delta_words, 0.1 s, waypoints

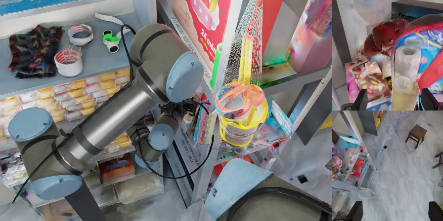R 349 540 194, 35 89 30, 65 0 -76, 88. L 68 1001 754, 29 42 86, 95 -1 -32, 73. Camera 1197, 0 82 57, 100 0 0

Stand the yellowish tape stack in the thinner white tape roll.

L right 28 down 38 away 10 cw 5 tipright 1 open 1
